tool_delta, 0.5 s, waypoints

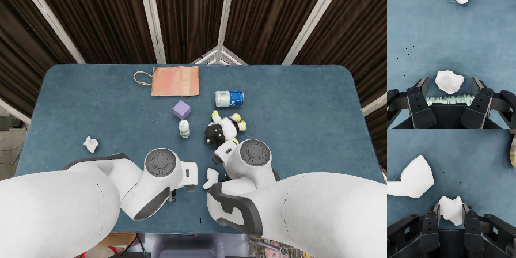R 140 827 145, 0 100 0, 77 0 64, 32. L -76 825 121, -1 100 0, 5 0 -100, 65. Camera 849, 0 93 38, 100 0 0

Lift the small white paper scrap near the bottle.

R500500500500500500537 L501503500500500500439
